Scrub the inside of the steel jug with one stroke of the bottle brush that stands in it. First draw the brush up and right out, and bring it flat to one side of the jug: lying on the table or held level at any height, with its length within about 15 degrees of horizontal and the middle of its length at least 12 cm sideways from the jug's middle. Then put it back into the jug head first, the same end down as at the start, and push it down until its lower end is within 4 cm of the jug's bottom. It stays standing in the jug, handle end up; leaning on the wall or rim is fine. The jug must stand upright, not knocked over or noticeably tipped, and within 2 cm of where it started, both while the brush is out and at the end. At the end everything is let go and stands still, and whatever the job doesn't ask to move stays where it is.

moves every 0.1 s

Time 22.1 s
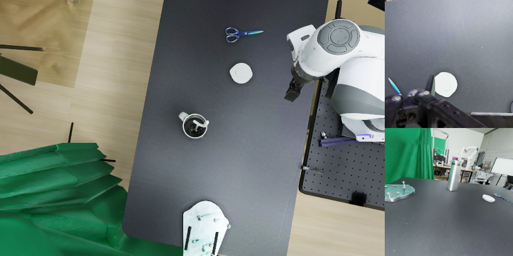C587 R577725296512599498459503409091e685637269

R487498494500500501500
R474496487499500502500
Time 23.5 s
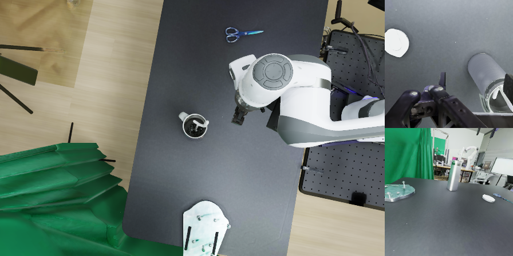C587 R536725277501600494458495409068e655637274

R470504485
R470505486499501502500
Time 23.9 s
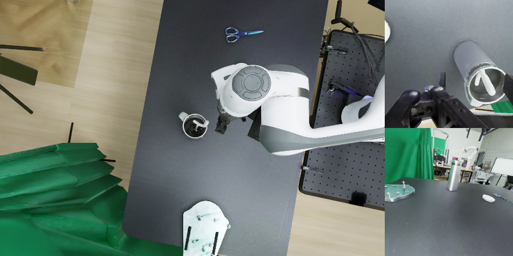C587 R523728270497600492458492410068e645640275

R487502494500500501491
R487502495500500501491
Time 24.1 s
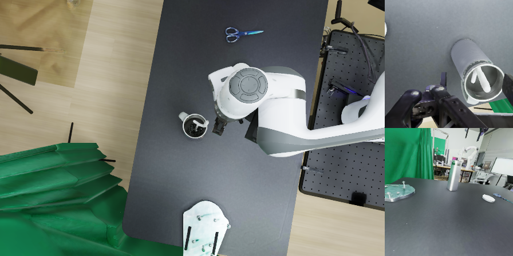C587 R521728269497600492458491410062e643640275

R485504493500500501493
R488504495
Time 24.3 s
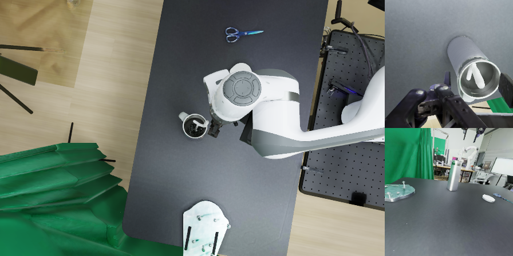C587 R518729267496600492458491410058e640641275

R491501496
R492501497
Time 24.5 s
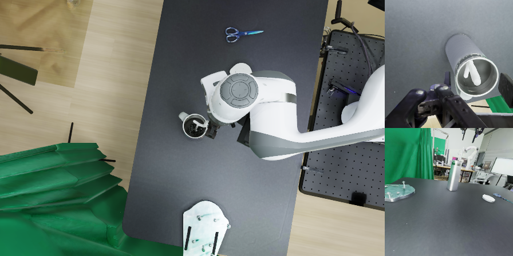C587 R517729267496600492458491410058e639642275

R493502497500500501500
R493502497
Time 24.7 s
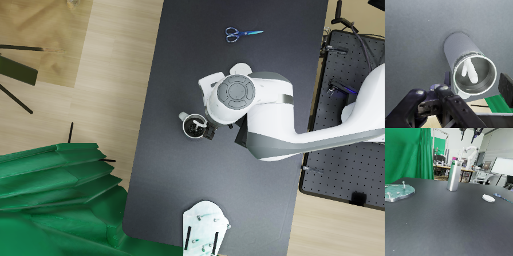C587 R515730266495600492458490410058e637642275

R494501497
R494501497
